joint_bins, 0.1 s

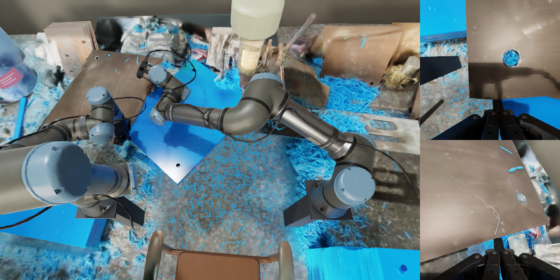R joints -25 -160 -43 -36 65 -11, 638 300 14, 60 26 -76, 77 -43 47, 1. L joints -79 -74 -151 -47 89 -66, 272 391 32, -1 0 -100, 97 -23 -1, 1. Camera -228 -15 1005, 45 2 -89, 1 -100 -2

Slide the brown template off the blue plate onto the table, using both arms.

128 128 129 126 128 129 0 129 128 129 126 129 130 0
